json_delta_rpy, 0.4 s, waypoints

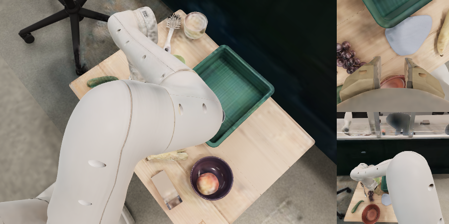R 492 127 118, -15 -26 -95, -48 -82 30, 38. Camera 332 -173 934, 20 24 -95, 75 -66 -1

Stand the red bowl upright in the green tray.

{"arm": {"position": {"x": -108.3, "y": 122.7, "z": -48.5}, "rotation": {"roll": -8.0, "pitch": 4.7, "yaw": 0.6}, "grip": 0.32}}
